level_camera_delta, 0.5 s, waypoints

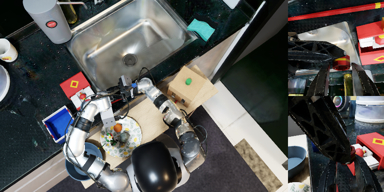R -162 979 316, -96 -5 -26, -26 1 96, 23. L -166 960 311, -13 88 46, -96 -1 -27, 31. Camera 1070, 0 95 30, 100 0 0

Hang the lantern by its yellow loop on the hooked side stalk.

R500500500499500500477 L465479486500491497499
